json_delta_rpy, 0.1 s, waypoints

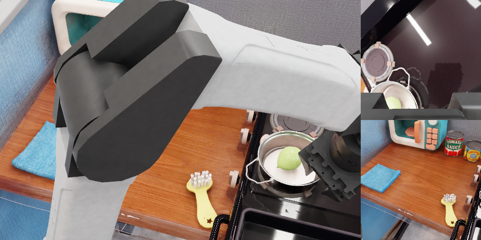R 272 -262 92, 49 -2 -87, -55 -79 -29, 30. Camera -166 -204 659, 64 21 -74, 31 -95 0

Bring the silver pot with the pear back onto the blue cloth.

{"arm": {"position": {"x": -2.0, "y": 5.2, "z": -6.5}, "rotation": {"roll": 0.3, "pitch": 1.2, "yaw": 0.1}, "grip": 0.41}}
